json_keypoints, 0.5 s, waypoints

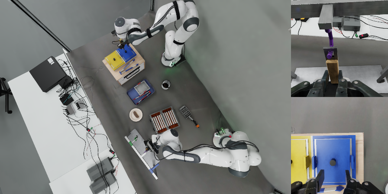R 387 -721 340, -2 -8 -100, -99 -12 3, 42. L 673 171 211, 72 11 -69, 15 -99 -1, 18. Camera 563 -58 1479, -8 -15 -99, -86 50 0
{"right": {"points": [390.2, -712.3, 459.8, 418.1, -717.5, 339.1, 356.7, -725.2, 341.1]}, "left": {"points": [587.1, 157.1, 293.0, 676.2, 152.1, 210.6, 670.6, 189.6, 211.0]}}

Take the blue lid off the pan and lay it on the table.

{"right": {"points": [400.2, -726.6, 460.4, 427.4, -722.9, 339.5, 365.8, -731.6, 341.4]}, "left": {"points": [585.5, 158.1, 293.7, 673.6, 162.4, 211.7, 670.5, 182.4, 211.9]}}
